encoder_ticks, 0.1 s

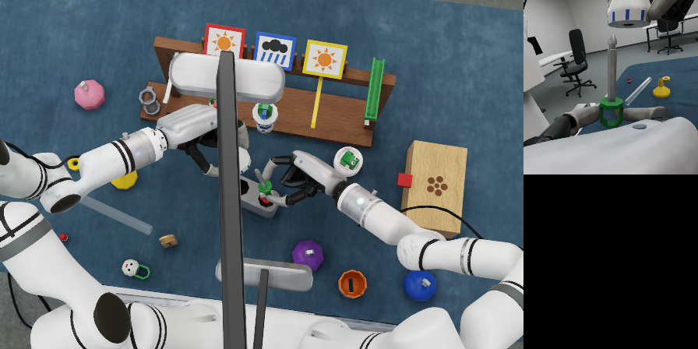R joints 36 -84 21 -107 -64 26 13, 285 19 172, -39 91 -15, 90 35 -24, 25, tips -1 94 124, -16 117 151, -14 79 81, -30 80 71, -46 83 61. L joints -67 -49 16 -116 84 55 -40, 312 81 266, -41 -81 -41, 90 -43 -6, 45, tips 2 85 130, 20 126 149, 18 80 81, 34 81 71, 54 79 71. Camera -4 -1 1354, 26 3 -97, 11 -99 0
2462,1096,2292,829,1321,2341,2197,25,-1,94,124,-16,117,151,-14,79,81,-30,80,71,-46,83,61,1287,1486,2233,726,2999,2675,1594,45,2,85,130,20,126,149,18,80,81,34,81,71,54,79,71

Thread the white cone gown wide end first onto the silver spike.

2458,1095,2292,832,1314,2340,2199,0,-1,94,125,-16,116,150,-14,79,81,-30,80,71,-46,83,61,1287,1486,2233,726,2999,2675,1594,0,2,85,131,20,126,149,18,80,81,34,81,71,54,79,71
